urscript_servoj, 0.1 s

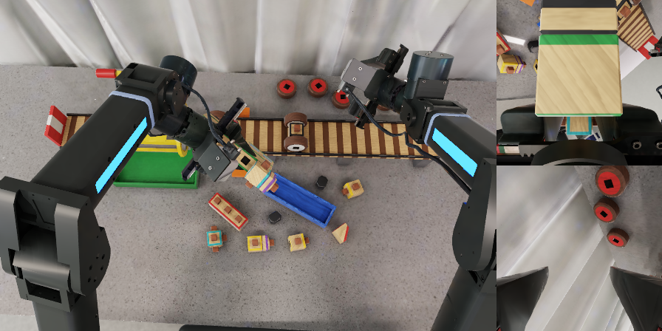R joints -5 131 86 3 -26 -64, 580 -228 170, 70 38 -61, -71 46 -54, 66. L joints -15 130 104 -66 50 136, 383 12 218, -23 -74 -64, 58 -63 52, 31. Camera 150 3 845, 33 1 -94, -1 -100 -1
servoj([-0.0950, 2.2845, 1.5020, 0.0526, -0.4608, -1.1145]) # right
rq_move(55) # right
servoj([-0.2605, 2.2740, 1.8154, -1.1507, 0.8667, 2.3707]) # left
rq_move(160) # left

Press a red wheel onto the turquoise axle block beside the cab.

servoj([-0.1210, 2.3282, 1.5468, 0.0120, -0.4072, -0.9706]) # right
rq_move(51) # right
servoj([-0.2761, 2.2861, 1.8250, -1.1590, 0.8478, 2.3589]) # left
rq_move(255) # left
